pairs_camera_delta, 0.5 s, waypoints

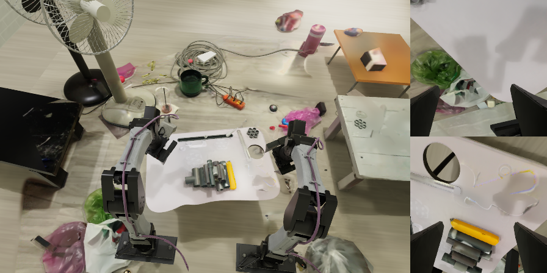R 290 102 965, 5 26 96, 36 89 -26, 86. L -211 85 965, 5 36 93, 86 46 -23, 87. Camera 985, 2 -55 -84

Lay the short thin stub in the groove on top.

R: position x=+0 y=+0 z=+0 rotation rx=-0.2 ry=+0.1 rz=+0.0 grip=+1 | L: position x=-117 y=-1 z=-3 rotation rx=+6.4 ry=-16.2 rz=-20.8 grip=+1
